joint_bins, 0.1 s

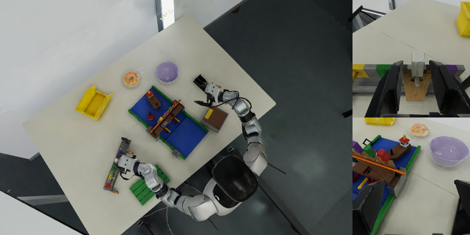R joints -43 -46 -7 -3 27 58 39, 403 -186 170, 76 49 -42, 55 -84 2, 82. L joints -35 24 19 -14 -41 61 47, 386 317 130, 77 53 -35, 56 -83 -2, 30. Camera 117 177 1215, 24 -18 -95, -61 -79 0

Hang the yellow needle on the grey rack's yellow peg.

128 128 128 128 128 128 128 255 128 121 122 116 127 133 135 93
